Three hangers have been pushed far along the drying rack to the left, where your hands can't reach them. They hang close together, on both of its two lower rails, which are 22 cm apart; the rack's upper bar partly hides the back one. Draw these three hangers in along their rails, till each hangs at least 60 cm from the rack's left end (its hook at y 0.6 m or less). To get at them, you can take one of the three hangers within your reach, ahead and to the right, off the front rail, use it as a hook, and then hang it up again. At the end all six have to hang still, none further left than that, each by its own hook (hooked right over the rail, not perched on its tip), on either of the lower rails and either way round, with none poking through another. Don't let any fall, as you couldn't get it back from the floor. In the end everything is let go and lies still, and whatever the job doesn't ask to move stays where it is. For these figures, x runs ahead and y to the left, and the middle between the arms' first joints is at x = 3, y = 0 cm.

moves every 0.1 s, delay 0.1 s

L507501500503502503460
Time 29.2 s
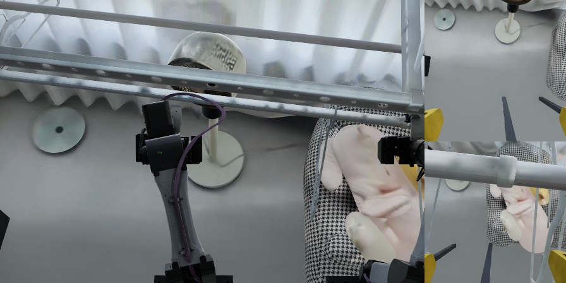C565 R612787380500588547600499500094 L474788380498589545600502501094

L515503500506505506460
L526505499511508510464
L531501500517510513484
L533499503522509513492
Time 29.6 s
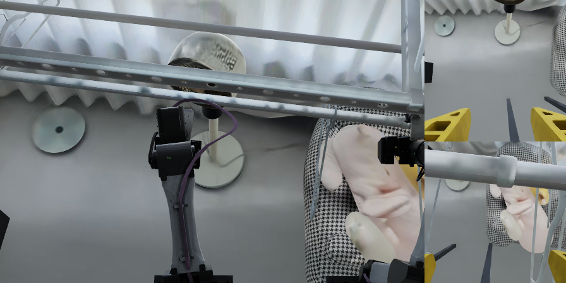C565 R612787380500588547600499500094 L481791380497587549599508492044

L532498507525507512500
L532499511527506509500
L533499513529505507500
L520493513523501504500
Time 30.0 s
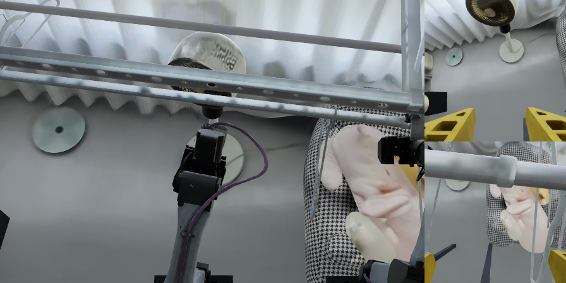C565 R612787380500588547600499500094 L497796378497574567595524478041

L521490512524499501500
L525490512526499498500
L524495507522500498500
L526494505522500495500
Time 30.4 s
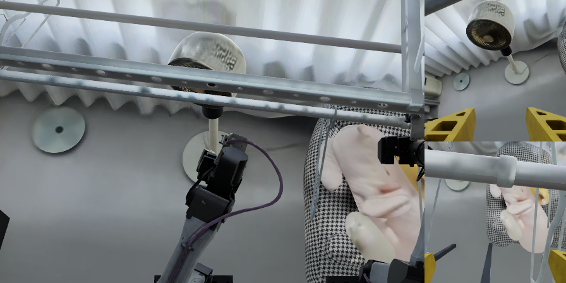C565 R612787380500588547600499500094 L505799379500562578592530476041

L528490505525499493500
L527492503522499493500
L528493499522498490500
L529490498523497486500
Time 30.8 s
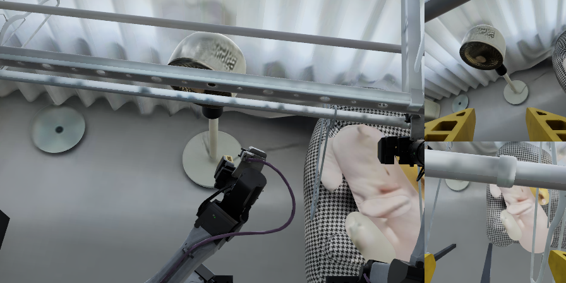C565 R612787380500588547600499500094 L516802378506548587591533475040

L527492495521497486500
L527491491520497483500
L526490488519496480500
L524492487517497480500
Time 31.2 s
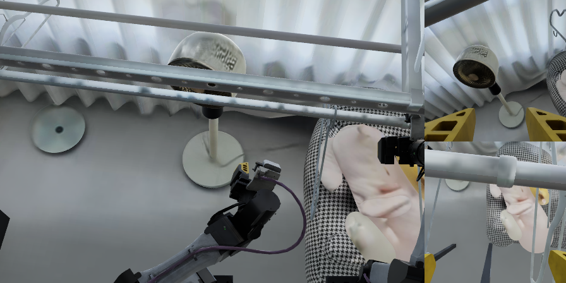C565 R612787380500588547600499500094 L527805374513532594593529477040

L521493485514497480500
L516491486511496480500
L513491486510497480500
L510493488508497483500
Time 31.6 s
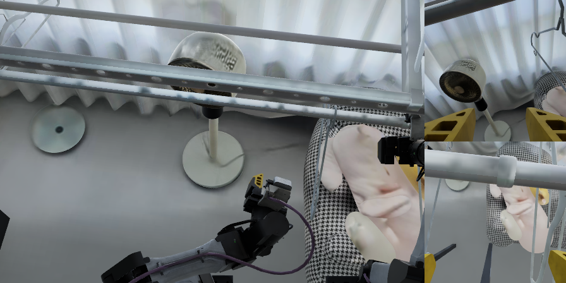C565 R612787380500588547600499500094 L536807369520519596595519476040

L505494492506497486500
L504493493504497487500
L503494493503498489500
L503497493502498491500
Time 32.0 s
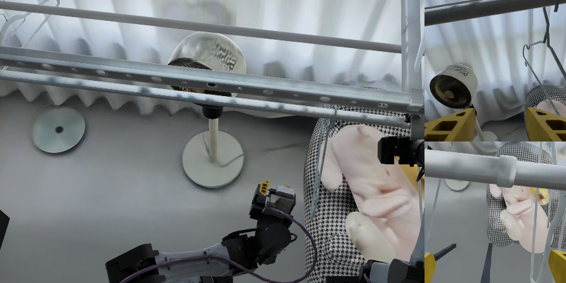C565 R612787380500588547600499500094 L539807365522511597597510477040

L502499493502499492500
L502500493502499493500
L502500493502499493500
L501500495501499494500
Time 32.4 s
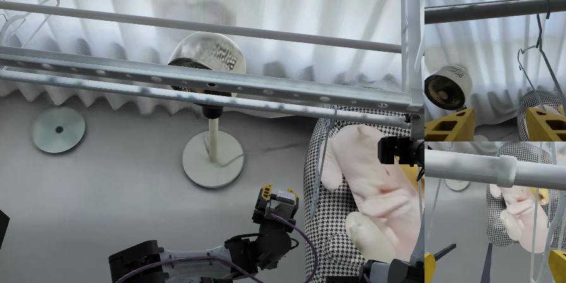C565 R612787380500588547600499500094 L541807363523508597597505476040

L499499497501499495500
L498498499500499497500
L498499499
hold
